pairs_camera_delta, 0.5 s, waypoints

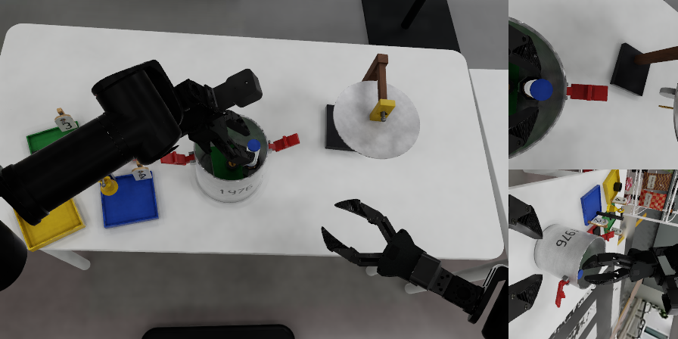R 151 95 818, -79 -45 43, 52 -85 6, 46. L -13 -54 892, 49 19 85, 22 92 -33, 41. Camera 962, 8 -36 -93

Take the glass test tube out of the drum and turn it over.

R: position x=+0 y=+0 z=+0 rotation rx=+0.0 ry=+0.0 rz=+0.0 grip=+1 | L: position x=+7 y=+6 z=+16 rotation rx=+0.1 ry=-0.2 rz=-0.2 grip=+1
